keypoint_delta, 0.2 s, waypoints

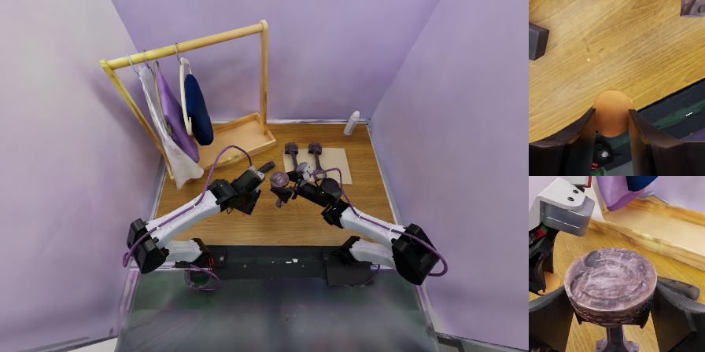R 52 744 389, -88 -3 47, 47 5 88, 71. L -65 821 316, 26 90 34, 88 -7 -47, 31. Camera 976, 0 87 49, 100 0 0

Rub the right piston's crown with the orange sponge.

R492486501520491537483484466 L493455503492494511548491486
